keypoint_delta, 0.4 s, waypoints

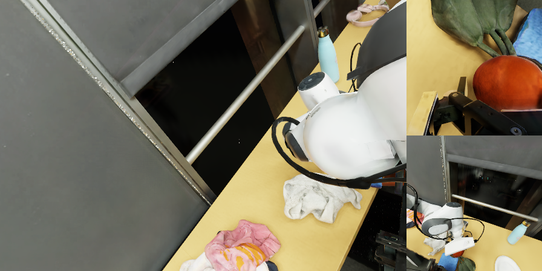R 188 710 549, 23 97 4, -13 7 -99, 88. Camera 743, -30 58 76, 89 46 0

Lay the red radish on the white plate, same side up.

R498498500498503493497499502
